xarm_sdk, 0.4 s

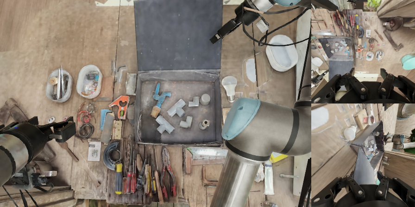R 738 -137 178, -38 69 -62, -54 38 75, 79. L 380 307 438, 50 1 -86, -1 100 0, 87. Camera 276 -3 1029, 24 9 -97, 3 -100 -9
right.set_servo_cartesian([737.7, -136.9, 177.6, 129.6, 13.4, -140.2])
right.set_gripper_position(766)
left.set_servo_cartesian([379.9, 307.0, 437.6, 179.7, 30.2, -179.7])
left.set_gripper_position(846)

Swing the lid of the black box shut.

right.set_servo_cartesian([718.7, -152.1, 200.1, 135.0, 21.0, -126.6])
right.set_gripper_position(606)
left.set_gripper_position(848)
